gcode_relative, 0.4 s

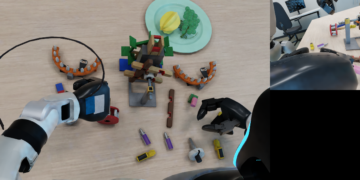R 206 -110 84, -26 95 -15, 93 21 -29, 24, tips -34 69 133, -34 99 125, -59 42 53. L 256 207 113, 39 27 -88, -2 -95 -30, 20, tips 24 70 118, 25 98 120, 54 44 49. Camera 6 210 728, 41 -20 -89, -6 -98 19

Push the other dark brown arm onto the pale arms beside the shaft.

T1 G91 G1 X0.0 Y13.3 Z-4.7 A-8.6 B-9.7 C11.0 S22.2
T2 G91 G1 X0.0 Y0.0 Z0.0 A0.0 B0.0 C0.0 S26.5
